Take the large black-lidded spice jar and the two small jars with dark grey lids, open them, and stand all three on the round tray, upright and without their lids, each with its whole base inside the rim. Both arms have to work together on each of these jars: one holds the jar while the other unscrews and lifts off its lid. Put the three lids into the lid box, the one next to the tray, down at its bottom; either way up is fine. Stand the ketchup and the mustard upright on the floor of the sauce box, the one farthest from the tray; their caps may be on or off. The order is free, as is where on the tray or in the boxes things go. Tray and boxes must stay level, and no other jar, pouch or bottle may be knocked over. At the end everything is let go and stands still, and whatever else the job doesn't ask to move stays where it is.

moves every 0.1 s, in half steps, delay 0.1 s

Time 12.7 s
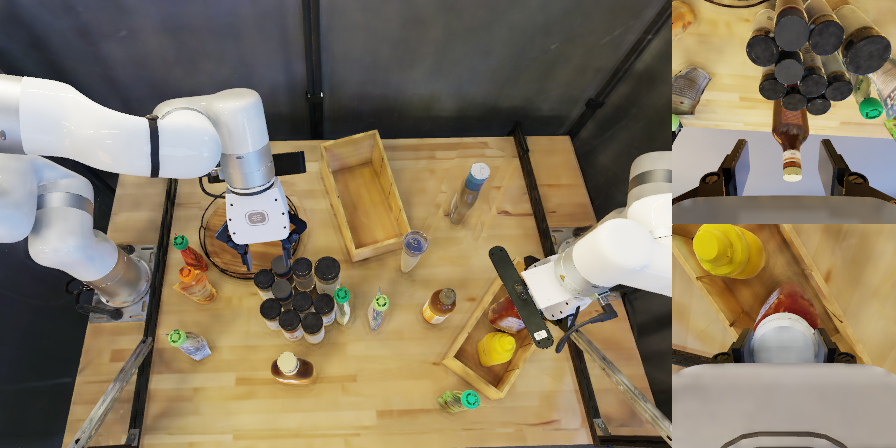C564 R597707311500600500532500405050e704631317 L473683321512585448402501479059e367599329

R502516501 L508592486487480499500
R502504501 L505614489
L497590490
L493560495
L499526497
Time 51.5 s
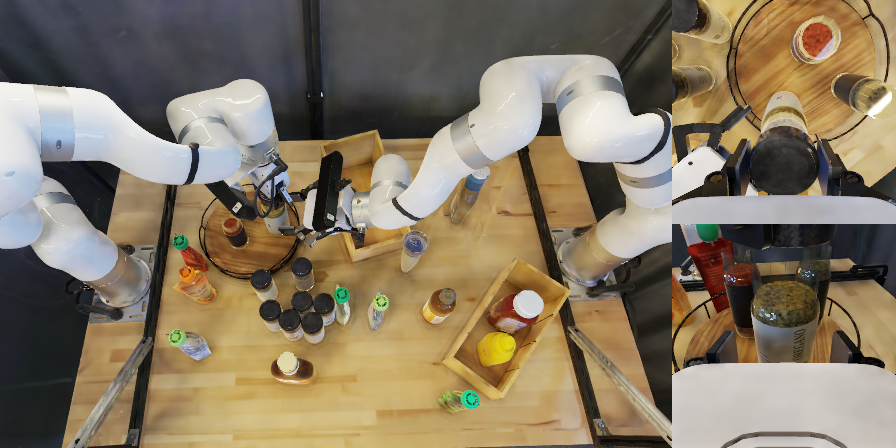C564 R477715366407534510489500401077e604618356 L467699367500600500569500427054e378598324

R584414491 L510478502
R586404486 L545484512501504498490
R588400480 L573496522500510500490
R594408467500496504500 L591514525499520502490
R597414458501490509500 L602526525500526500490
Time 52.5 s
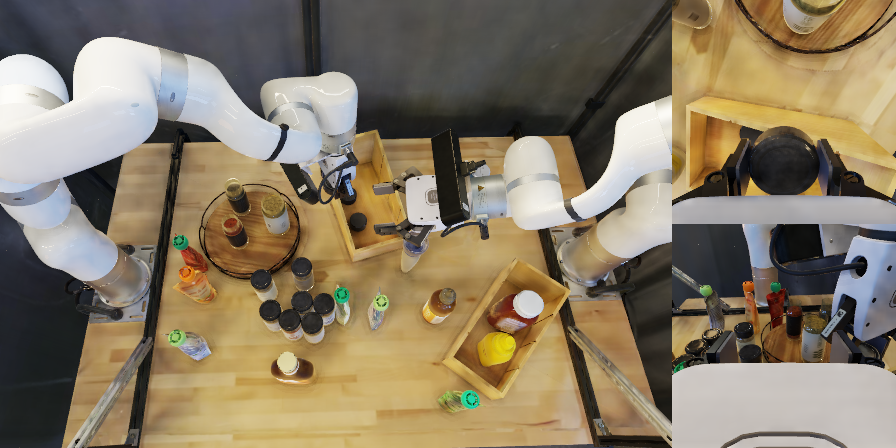C564 R524678346403523498502498400077e661601342 L506707379500600501543501410054e409606349

R595450437502486512500 L590562524497524501490
R568462455503490510500 L580576522497516501490
R544476471504494506500 L570586520498508499490
R521490487 L546592515
R507498494 L527596509
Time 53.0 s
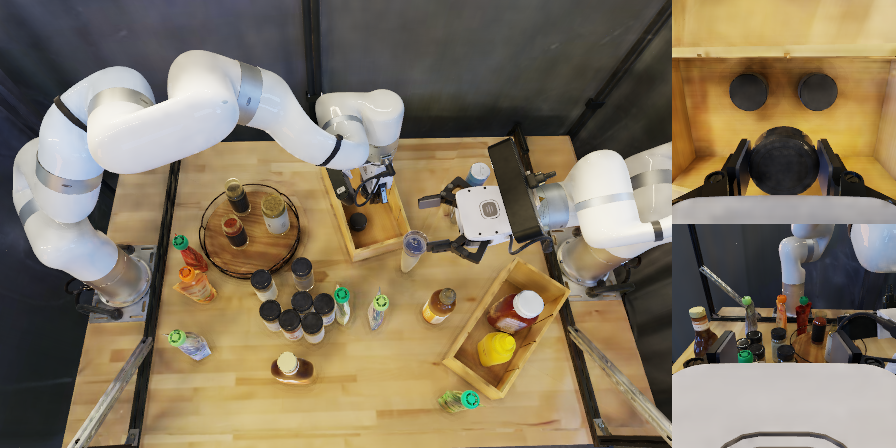C564 R539670336402517491509500400077e684608339 L525726384500600500530500405054e427620359

R501502498 L509578504
L500558500
L500534500
L498524499
L500512500
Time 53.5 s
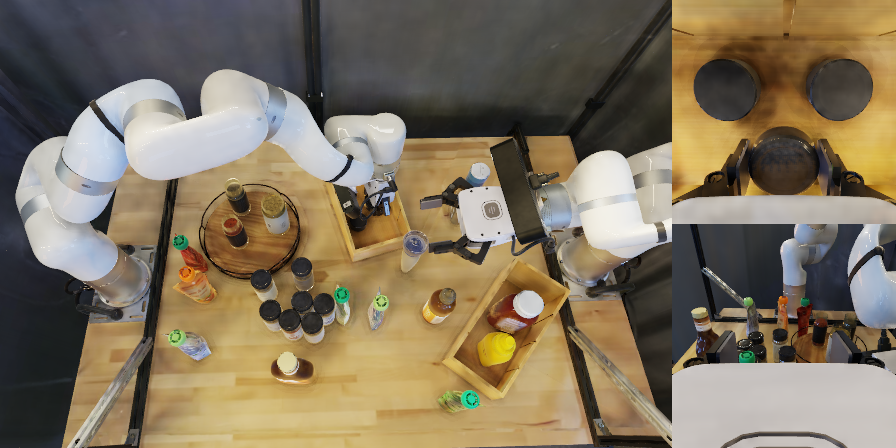C564 R539670336402517491509500400077e685608339 L526739385500600500531500405054e433628361

L501504498
hold
hold
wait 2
L500498500500500500518
L500498500500500500517
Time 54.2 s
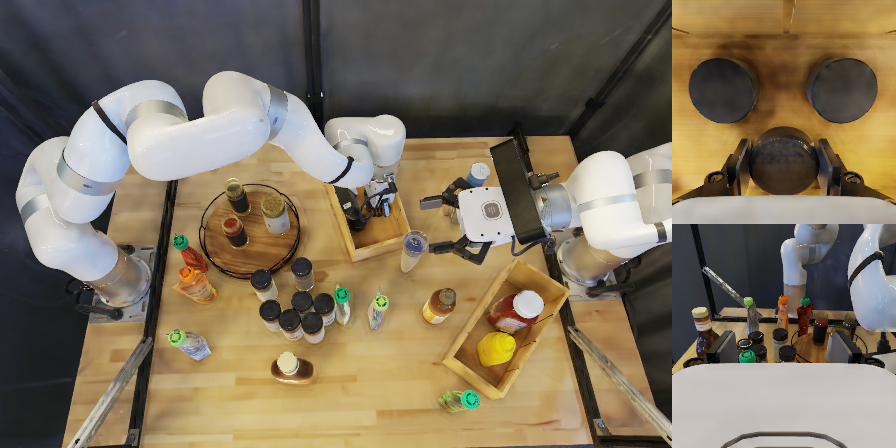C564 R539670336402518491510500400077e685608339 L526740385500600500531500405055e434628362

L500498500500500500515
L500496500500500500505
L500480500
L500464500
L504424502
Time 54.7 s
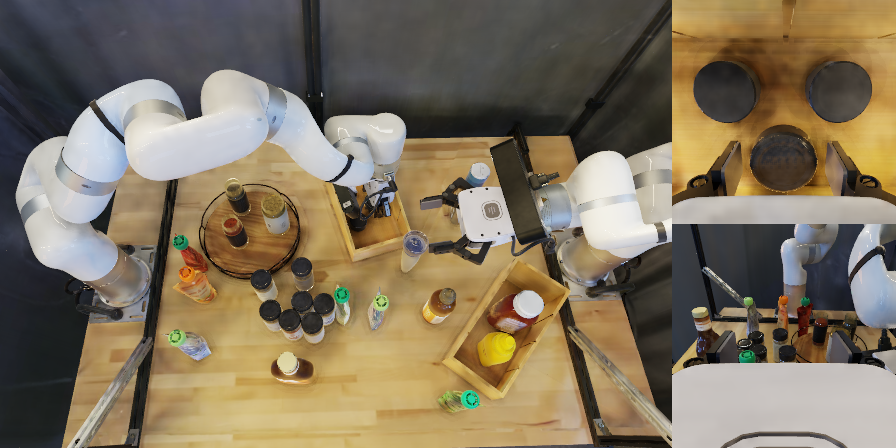C564 R539670336402518491510500400077e685608339 L526737385499600500531500405070e432626360

L504394500
L510370502
L506366500
L496366500
L484368498
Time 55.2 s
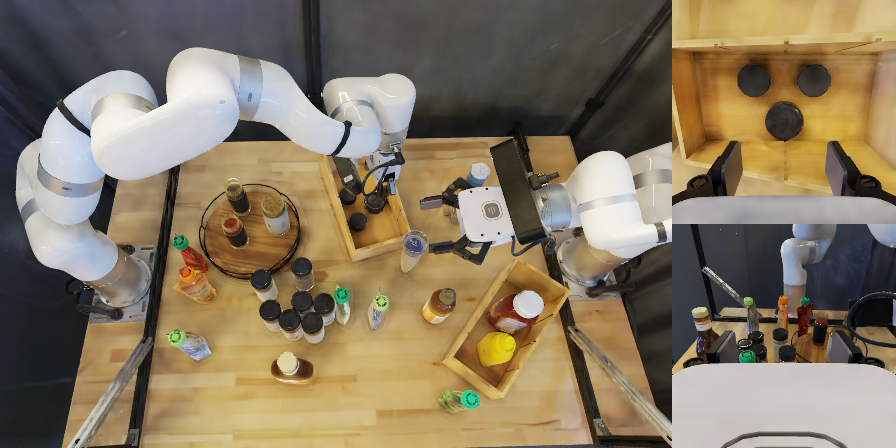C564 R539670336402518491510500400077e685608339 L525706384499600499530500405070e424616355

L454380490
L431394483
L415412480
L410426478
L431450484
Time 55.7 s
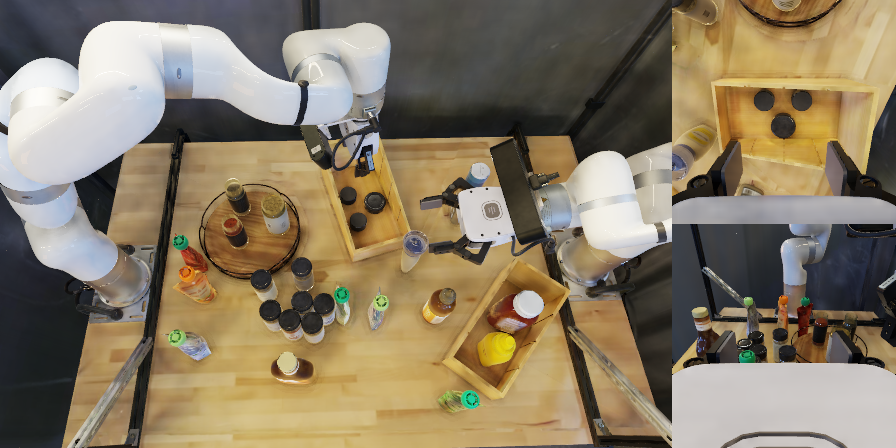C564 R539670336402518491510500400077e685608339 L507681379500600499530500405070e409605347

L457466489
L480488496
L496496500
hold
hold
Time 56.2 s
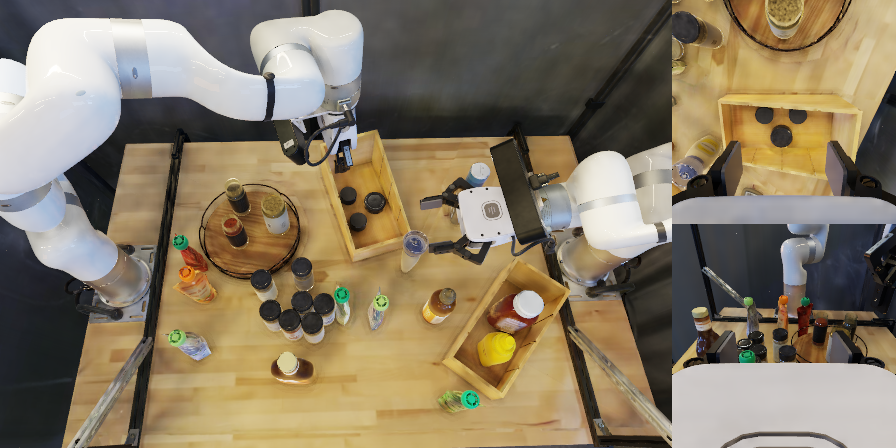C564 R539670336402518491510500400077e685608339 L502677378500600500530500405070e401601342

hold
hold
hold
hold
hold
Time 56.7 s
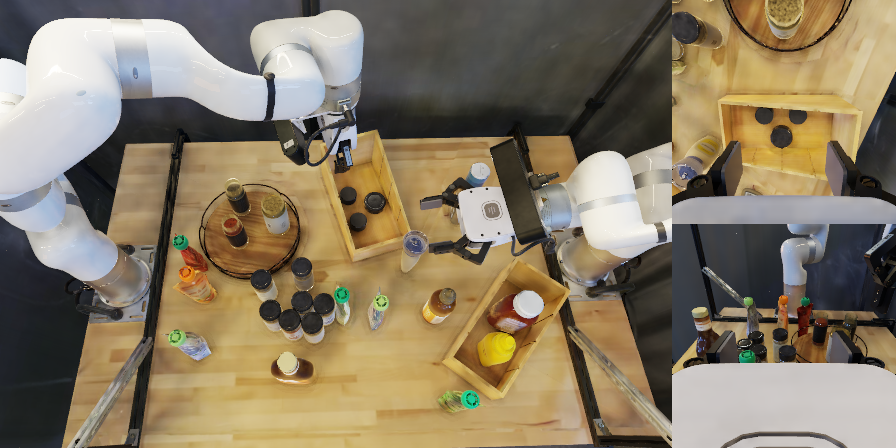C564 R539670336402518491510500400077e685608339 L502677378500600500531500405070e401601342

hold
hold
hold
hold
hold
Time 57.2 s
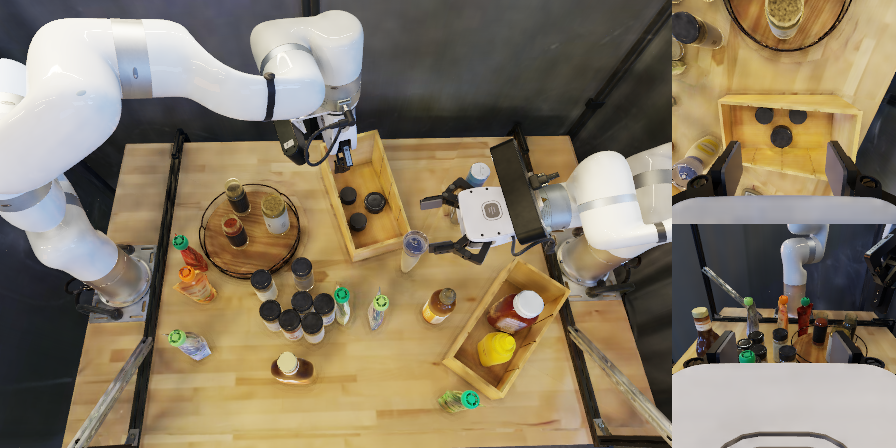C564 R539670336402518491510500400077e685608339 L502677378500600500530500405070e401601342

done
